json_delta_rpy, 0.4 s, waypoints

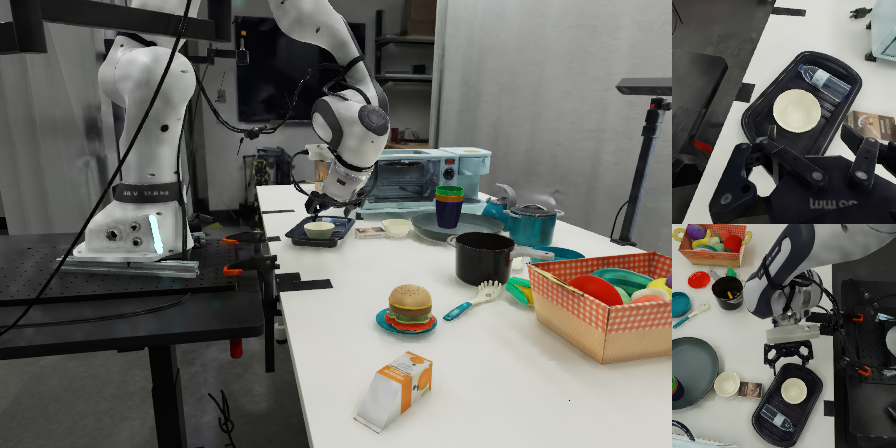R 387 140 74, -13 67 -73, 98 19 1, 87. Camera 155 -952 348, 22 94 -25, 97 -22 0

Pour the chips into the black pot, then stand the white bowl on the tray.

{"arm": {"position": {"x": -10.4, "y": 0.6, "z": 26.2}, "rotation": {"roll": 1.4, "pitch": 0.9, "yaw": -1.1}, "grip": 1.00}}
